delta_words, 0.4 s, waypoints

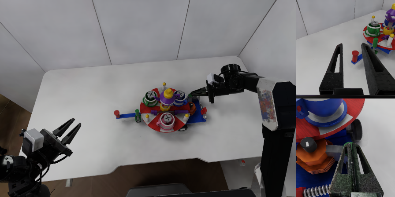R 213 605 384, -91 41 6, 6 -1 100, 0. L -242 469 174, 56 0 83, 83 0 -56, 24. Camera 688, 0 86 51, 100 0 0

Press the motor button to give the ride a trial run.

R right 1 down 6 near 1 tipnear 1 tipright 1 L right 0 close 1
